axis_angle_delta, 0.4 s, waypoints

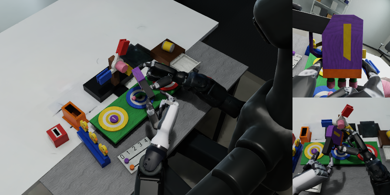R 471 48 191, 20 98 -7, 88 -15 45, 65, tips 13 83 172, 12 163 186, -2 93 119, -22 96 123, -41 100 123. L 359 98 237, 96 -27 -5, -25 -93 25, 39, tips 31 101 166, 32 163 174, 30 105 106, 50 108 102, 68 113 99. Camera -67 579 1036, 43 -45 -78, -72 -70 0

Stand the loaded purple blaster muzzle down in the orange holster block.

right position: 0.1 -0.1 -0.5; rotation: 0.79 0.61 0.09 6.9; gripper: 4.4; thumb: 0.0 0.0 0.0
left position: 0.6 -0.6 -0.3; rotation: 0.50 -0.49 -0.71 2.1; gripper: 3.9; thumb: 0.0 0.1 0.0; index: 0.0 -0.1 0.0
